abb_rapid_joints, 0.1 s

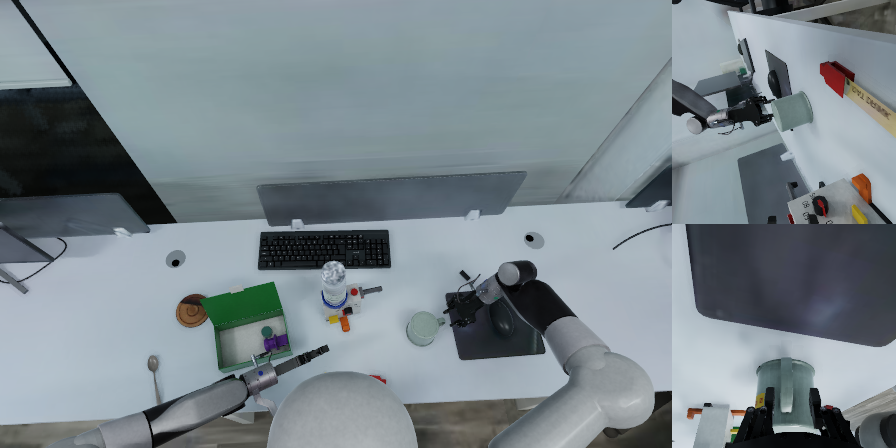R joints 103 60 -134 -70 -139 24 -70, 399 -334 75, -16 47 -87, -95 -30 1, 33. L joints -51 72 99 -122 56 3 18, 306 48 142, 41 -89 -21, 15 29 -94, 30. Camera 55 -5 1252, 50 0 -87, -4 -100 -2
T_ROB_R: MoveAbsJ [103.4,59.7,-134.4,-69.9,-138.6,24.4,-70.1], vmax, fine, tool0;
T_ROB_R: g_MoveTo 33.3;
T_ROB_L: MoveAbsJ [-51.0,72.1,98.6,-121.9,55.8,2.9,18.0], vmax, fine, tool0;
T_ROB_L: g_MoveTo 30.2;

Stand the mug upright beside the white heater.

T_ROB_R: g_MoveTo 33.7;
T_ROB_L: MoveAbsJ [-50.6,73.0,99.0,-122.3,52.2,-1.3,19.1], vmax, fine, tool0;
T_ROB_L: g_MoveTo 29.8;
